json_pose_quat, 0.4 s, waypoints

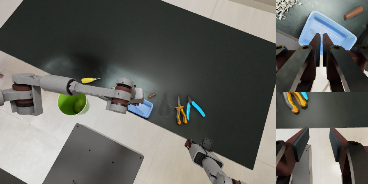R 396 -411 109, 30 -1 -95, -2 -100 1, 36. L 455 -114 73, 7 -7 -100, 49 -87 10, 3. Camera 310 -190 831, 25 12 -96, 42 -91 0
{"right": {"position": [0.396, -0.411, 0.109], "rotation": [0.005, 0.988, -0.011, 0.152], "gripper": 0.036}, "left": {"position": [0.455, -0.114, 0.073], "rotation": [0.043, 0.966, 0.253, 0.025], "gripper": 0.003}}

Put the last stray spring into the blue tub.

{"left": {"position": [0.453, -0.114, 0.061], "rotation": [0.042, 0.966, 0.253, 0.027], "gripper": 0.000}}
